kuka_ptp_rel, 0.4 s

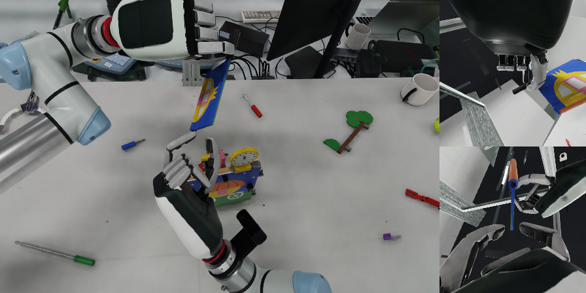R joints 12 -60 99 -132 -64 -283, 473 -13 373, 75 -38 54, 11 88 46, 24, tips 25 108 204, 29 145 204, 11 102 144, -14 105 142, -31 108 141. L joints -53 -143 -69 -74 113 -250, 613 -70 445, 12 -92 -37, -44 -38 81, 13, tips -28 104 208, -30 132 208, -15 98 148, 10 103 143, 26 109 141. Camera 189 -13 804, 52 -6 -85, -5 -100 4

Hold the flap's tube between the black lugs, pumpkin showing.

R: PTP_REL {A1 0.99, A2 -0.53, A3 1.33, A4 -1.25, A5 0.04, A6 2.08}
R: GRIP(20.3)
L: GRIP(0.0)
